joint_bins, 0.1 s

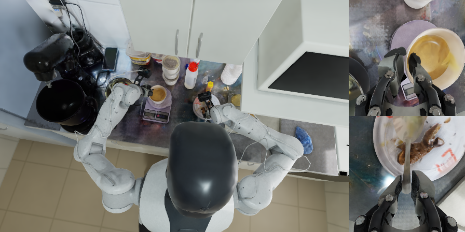R joints -14 -41 14 -115 -20 42 77, 416 -140 54, 32 13 -94, 39 -92 0, 15. L joints 42 -47 -58 -101 25 11 -74, 519 194 110, 46 -36 -81, -40 -90 17, 4. Camera 53 51 1118, 30 0 -95, 4 -100 1

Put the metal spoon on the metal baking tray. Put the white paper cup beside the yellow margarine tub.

127 134 129 124 130 128 127 0 122 125 129 139 128 121 128 6
